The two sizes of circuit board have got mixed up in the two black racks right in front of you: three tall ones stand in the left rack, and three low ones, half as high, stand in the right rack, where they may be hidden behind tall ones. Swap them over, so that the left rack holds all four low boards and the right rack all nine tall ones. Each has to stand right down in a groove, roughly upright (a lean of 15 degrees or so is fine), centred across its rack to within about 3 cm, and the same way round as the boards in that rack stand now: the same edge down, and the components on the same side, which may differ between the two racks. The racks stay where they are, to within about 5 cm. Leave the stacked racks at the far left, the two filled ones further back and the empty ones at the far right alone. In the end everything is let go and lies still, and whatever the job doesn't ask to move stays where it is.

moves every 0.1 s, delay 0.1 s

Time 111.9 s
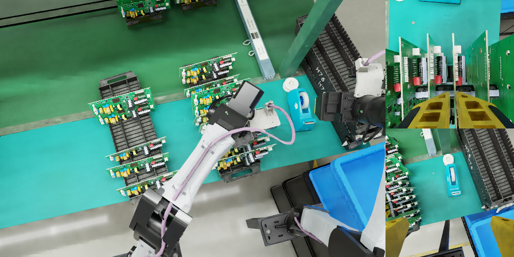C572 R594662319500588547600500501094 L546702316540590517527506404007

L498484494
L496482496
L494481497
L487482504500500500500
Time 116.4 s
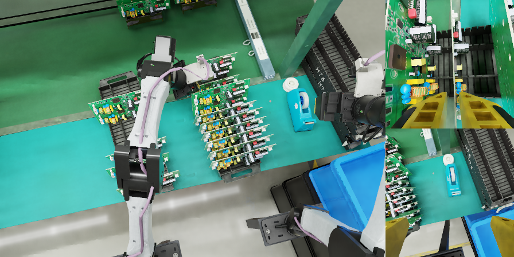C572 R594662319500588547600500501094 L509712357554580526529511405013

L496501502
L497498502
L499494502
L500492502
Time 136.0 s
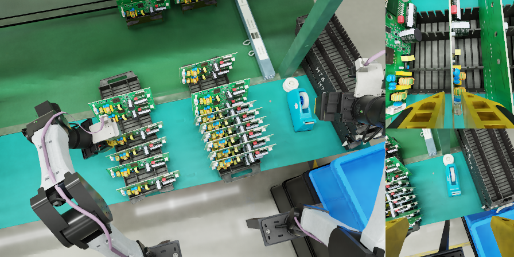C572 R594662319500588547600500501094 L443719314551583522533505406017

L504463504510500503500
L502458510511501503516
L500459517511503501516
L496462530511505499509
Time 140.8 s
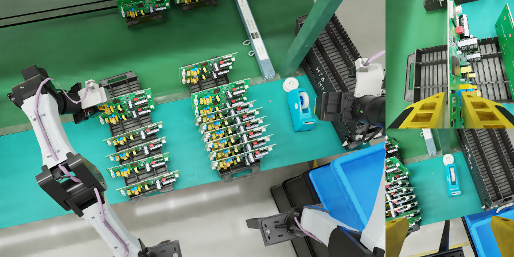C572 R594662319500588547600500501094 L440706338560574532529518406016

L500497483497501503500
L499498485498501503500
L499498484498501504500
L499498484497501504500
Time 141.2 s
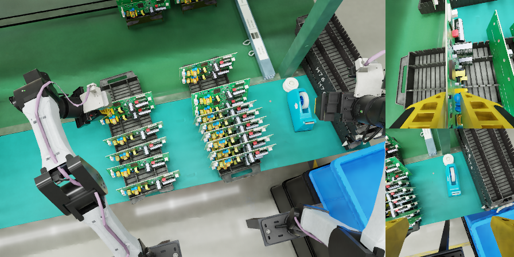C572 R594662319500588547600500501094 L442706335561573530529515405015

L498498486498501504495
L497499486498501505495
L496498487498501505500
L495498490498501505500
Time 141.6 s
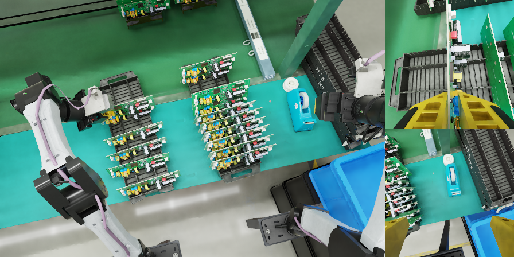C572 R594662319500588547600500501094 L444706333562573529529514405010

L494498492499501505500
L494498492499501505500
L494498492499501505500
L494498492499501505500
L494498492499501505500
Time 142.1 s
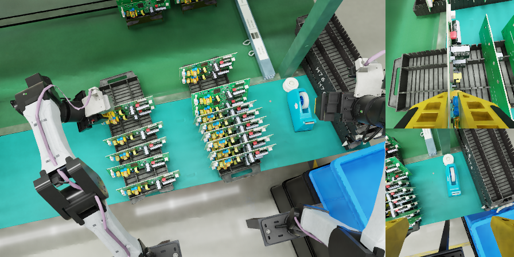C572 R594662319500588547600500501094 L444706332562573529528514405010

L494498493498500505500
L495498495499500503500
L497498497
L499498499
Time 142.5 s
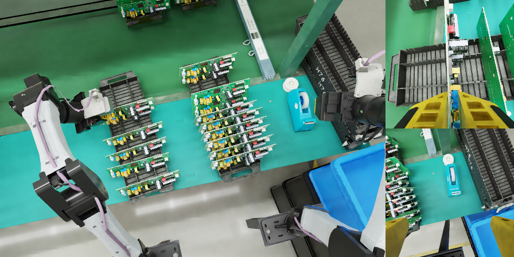C572 R594662319500588547600500501094 L443706330559576528527514405010

L501498500
L502498501
L502498501
L502498501
L501498501
L501498501
L501498501
L501498501
L501498501
L501498501
L501498501
L501498501
L501498501
L501498501
L501498501500500499506
L501499501500500499506
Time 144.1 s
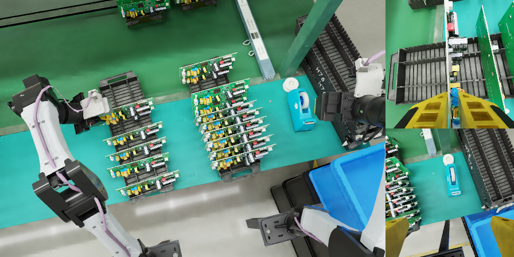C572 R594662319500588547600500501094 L442706330559576527527513405011

L501498501
L500499502
L500499502
hold
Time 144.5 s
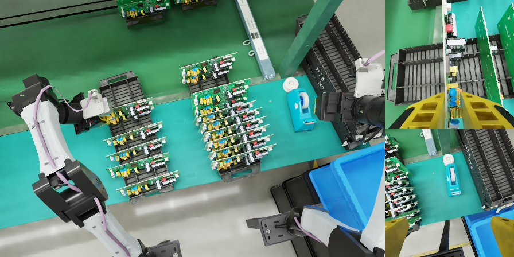C572 R594662319500588547600500501094 L442706330559576527527513405015

L500498501
L499496501500499501500
L498495500
L498495499
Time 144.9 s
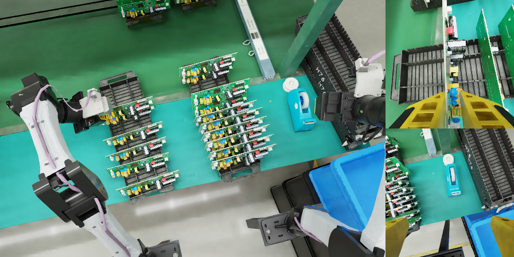C572 R594662319500588547600500501094 L442705330559576528527514405015

L498496499
L498498499
L498501498
L498501498
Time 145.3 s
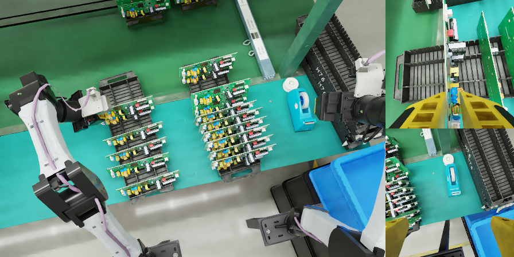C572 R594662319500588547600500501094 L442703330559576528527515405015

L498501499
L499502499
L498502499
L498502499
L498502499
L499502499
L499502499
L499502499
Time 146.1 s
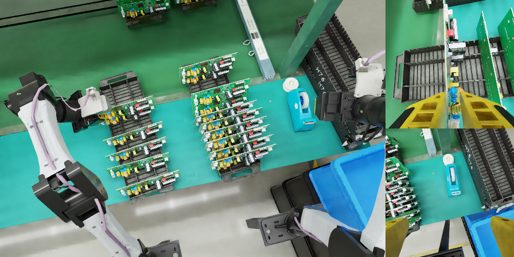C572 R594662319500588547600500501094 L442703330558576528528514405015

L499502500
L499502499
L499502500
L499502500
L500502500
L500502500
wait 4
L500502500500500500494
L500503500500500500494
L500503500500500500487
L500503500500500500491
hold
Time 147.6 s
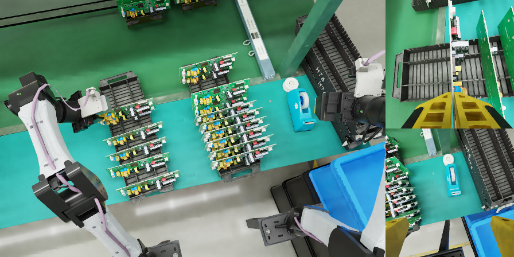C572 R594662319500588547600500501094 L441703330558576528528514405002

hold
hold
L500497500
L501491499
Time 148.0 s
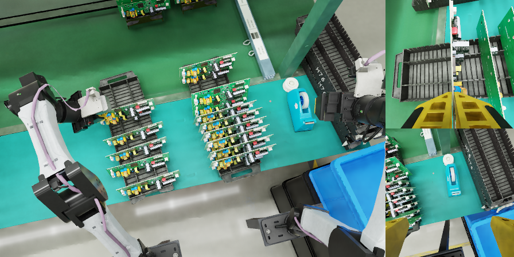C572 R594662319500588547600500501094 L441703330558576528528514405002

L504485500500501499499
L507478501500501498499
L518476506501501496499
L531477511501500494499
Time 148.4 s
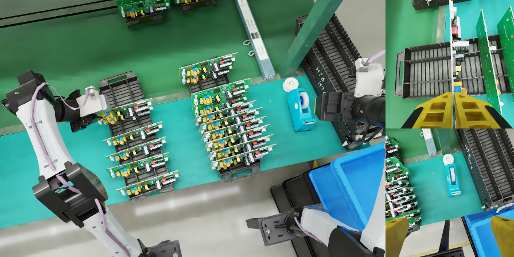C572 R594662319500588547600500501094 L441701330556578528528514405002

L543483518500500493499
L553482524501500493499
L560482530502500493499
L562481533503499493499
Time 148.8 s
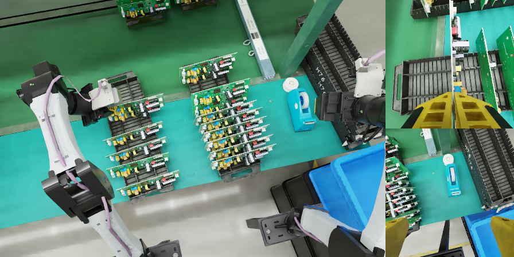C572 R594662319500588547600500501094 L451700334558578524527510404002

L564480534504498493499
L565480534504497493499
L564480533504497492499
L562481532504497492499
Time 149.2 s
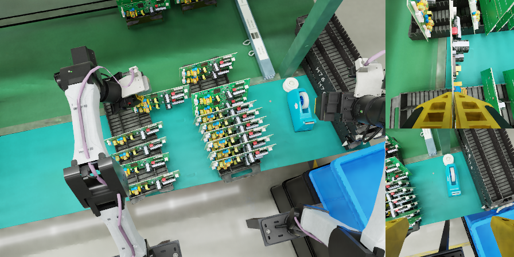C572 R594662319500588547600500501094 L471700341559577522526507404002

L555482530504498493499
L550482530505498493499
L543485528505499493499
L539487525505499494499
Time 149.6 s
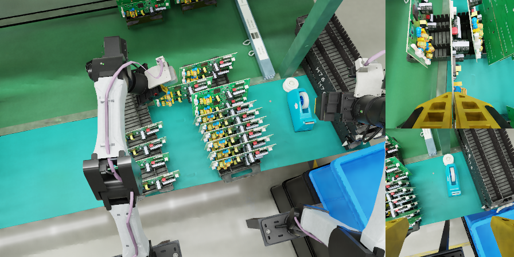C572 R594662319500588547600500501094 L488699347561576521527504404002

L534488522505499494499
L531488520506499495499
L527488519507499495499
L524488519507499496499
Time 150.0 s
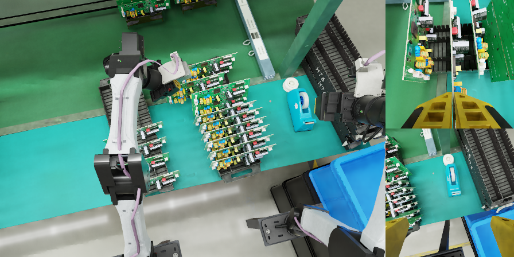C572 R594662319500588547600500501094 L496700350562576520529502404002

L518492517507500496499
L514495514507500496499
L511494513507501496499
L510492511507501496499
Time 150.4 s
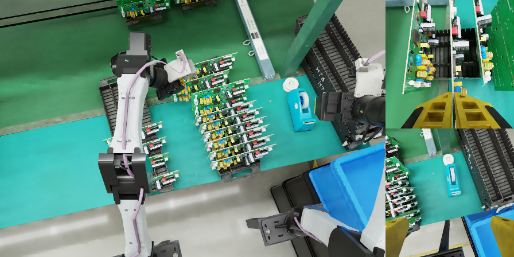C572 R594662319500588547600500501094 L499701352562575522530502405002

L510489510507502496499
L510489510507502496499
L510489509507502497499
L510489509507502497499
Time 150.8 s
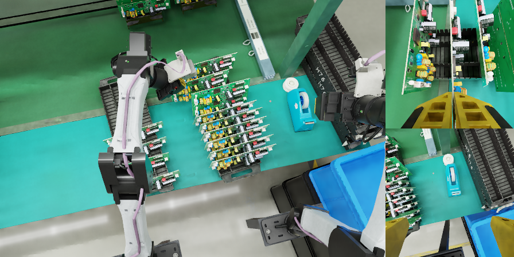C572 R594662319500588547600500501094 L499702352562575522531503405002

L509489508506502497499
L507490505504502497499
L505491503503501497499
L503492502502501497499
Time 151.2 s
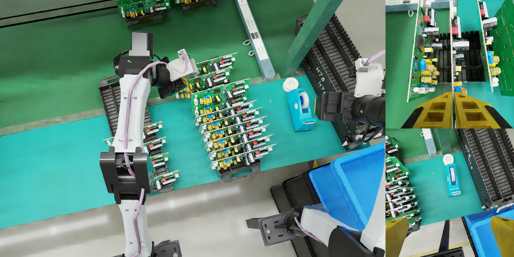C572 R594662319500588547600500501094 L501701354562574524530506405002

L503492502502501497499
L502493501
L501495501
hold
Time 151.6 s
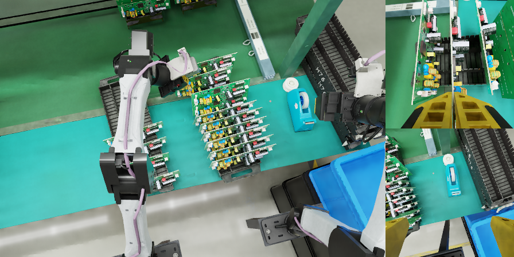C572 R594662319500588547600500501094 L502699354564573525529507405002

hold
L499502499
L499502499
L499502499
L499502499
L500502499
L500502499
L500502499
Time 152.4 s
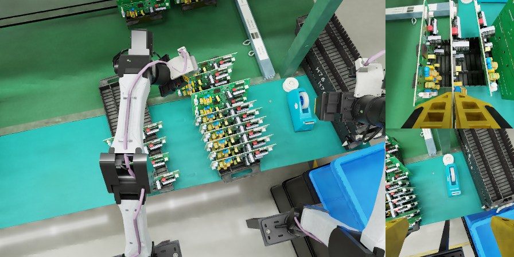C572 R594662319500588547600500501094 L502698354565572525529507405002

L499502500
L500502500
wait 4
L499503500
L499505500499499500499
L500506500
L500508500498499500499
L500510500
L499511501497499500499
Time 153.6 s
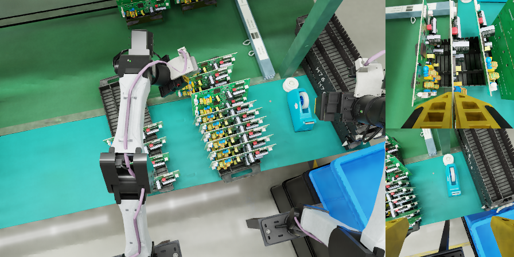C572 R594662319500588547600500501094 L502699354565572525529507405002

L500512501497499500499
L500513501497499500499
L500510500
L499508500498499500499
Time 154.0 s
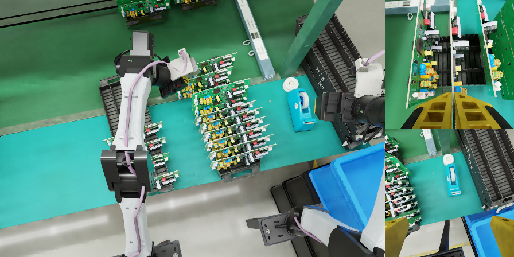C572 R594662319500588547600500501094 L502702354565572523529504404002

L499508500
L499510500
L500511500497499500499
L500512500497500500499
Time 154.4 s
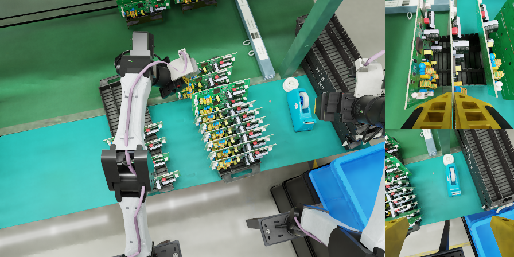C572 R594662319500588547600500501094 L502703354565572523529504404002

L500513500497500500499
L500511500497499500499
L500513500496499500499
L499515500496499501499
L499515500496499501499
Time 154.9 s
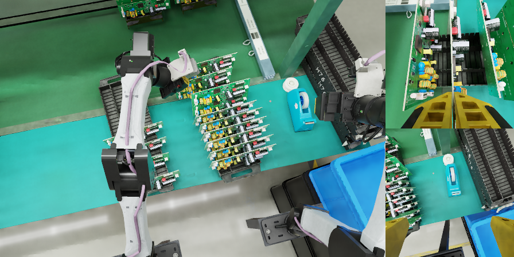C572 R594662319500588547600500501094 L502703355565572522529503404002

L499515499496499501499
L500500500500500500499
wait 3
L503500500
L507499500501500501499
L511498501
L514498502501500503499
L513498502501500503499
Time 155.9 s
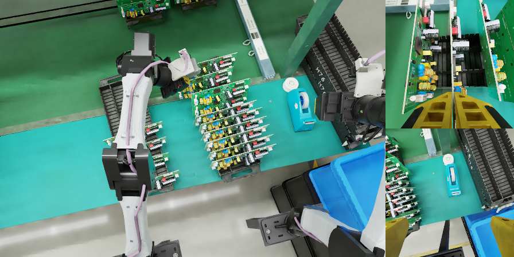C572 R594662319500588547600500501094 L503703355565572522529503404002

L511499502500499504499
L509501502500499505499
L507503502499498506499
L506505502499498507499
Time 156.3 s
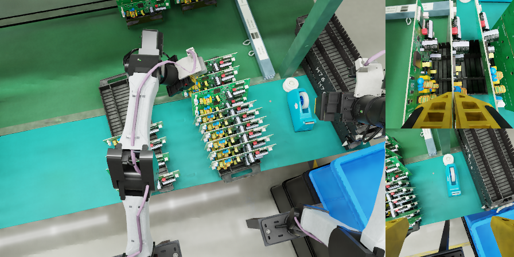C572 R594662319500588547600500501094 L508702356565573523528506404002

L506506502498497507499
L503506501498497507499
L501506501498497506499
L498507500498497505499
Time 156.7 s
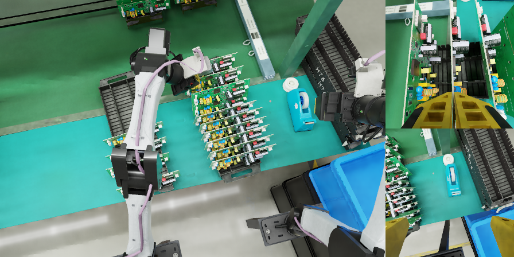C572 R594662319500588547600500501094 L510702356562575523527507404002

L496507500498497505499
L496507500498498504499
L496507500498498504499
L496507500498498504499
L496507500498498504499
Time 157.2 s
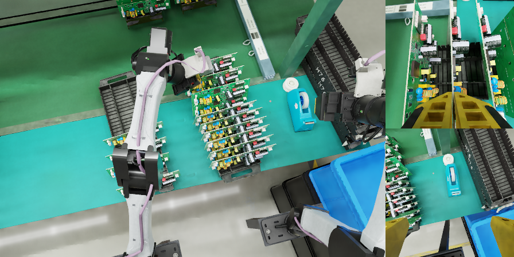C572 R594662319500588547600500501094 L511702356561575523528507404002

L496507500498498503499
L496507500499499503499
L495508500499499503499
L495508500499499503499
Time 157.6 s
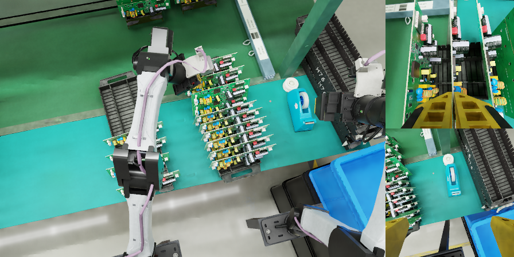C572 R594662319500588547600500501094 L511702356561576524528507404002

L496507499
L497507499
L497507499
L497507499
L497505500500499499499
L497504500500498497499
L498504501500497496499
L499504502499497496499
L501500502500498497499
